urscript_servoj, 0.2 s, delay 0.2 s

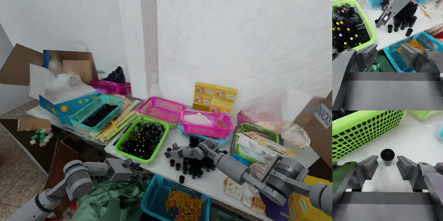R joints 142 -93 -118 -31 22 33 9, 754 -38 32, 60 33 -73, 48 -88 0, 43. L joints 75 93 -62 -100 -11 65 0, 553 119 147, 44 -53 -73, -77 -63 0, 51. Torso joints 13. Base. Camera 101 -1 872, 79 -1 -61, -1 -100 0
servoj([2.4811, -1.6246, -2.0602, -0.5405, 0.3789, 0.5767, 0.1496]) # right
rq_move(108) # right
servoj([1.3081, 1.6273, -1.0754, -1.7528, -0.1882, 1.1408, 0.0004]) # left
rq_move(80) # left
set_torso([0.013])
set_base([0.000, 0.000, 0.0000])

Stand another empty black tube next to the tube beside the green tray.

servoj([2.4699, -1.6167, -2.0578, -0.6041, 0.3634, 0.6172, 0.1634]) # right
rq_move(93) # right
rq_move(81) # left
set_base([0.000, 0.000, 0.0003])
